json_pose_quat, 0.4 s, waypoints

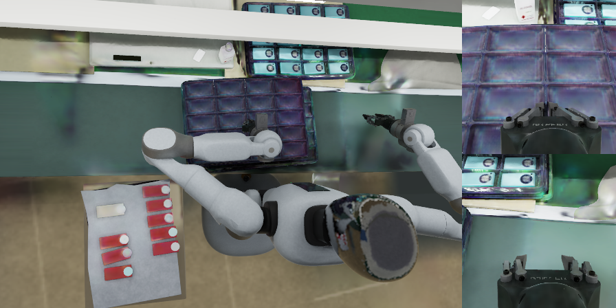R 403 -459 157, 47 4 -88, 6 -100 -1, 61. L 368 119 160, 46 1 -89, 7 -100 2, 9. Camera 124 387 1376, 8 -16 -98, -1 -99 15
{"right": {"position": [0.403, -0.459, 0.157], "rotation": [0.011, -0.969, -0.031, -0.245], "gripper": 0.061}, "left": {"position": [0.368, 0.119, 0.160], "rotation": [0.002, 0.971, 0.037, 0.237], "gripper": 0.009}}

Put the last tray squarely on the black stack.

{"right": {"rotation": [0.011, -0.969, -0.030, -0.244], "gripper": 0.062}, "left": {"position": [0.353, 0.044, 0.152], "rotation": [-0.006, 0.970, 0.030, 0.241], "gripper": 0.000}}
